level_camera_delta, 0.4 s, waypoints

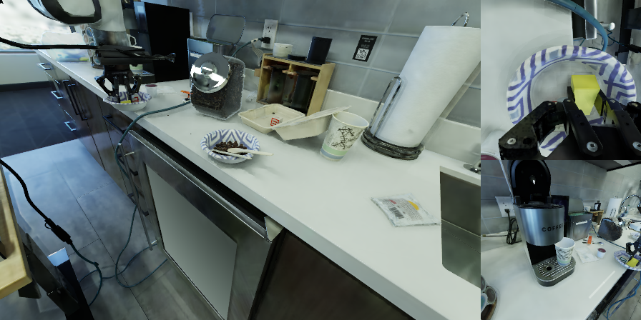R -383 258 680, -5 100 6, -75 0 -66, 31. Camera 282, 5 56 82, 100 -10 0

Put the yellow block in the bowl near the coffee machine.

R500500501500500500469
